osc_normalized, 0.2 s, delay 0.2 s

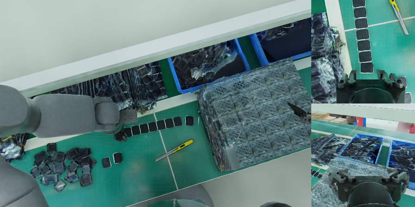R 304 -458 329, 75 30 -58, 39 -92 3, 102. L 356 75 32, -2 -14 -99, -99 11 0, 50. Camera 145 5 1157, 25 -5 -97, -21 -98 0

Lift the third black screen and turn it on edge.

[0.000, 0.000, 0.000, 0.000, 0.000, 0.000, -1.00, -0.002, -0.004, -0.001, 0.000, 0.000, 0.000, 0.00]
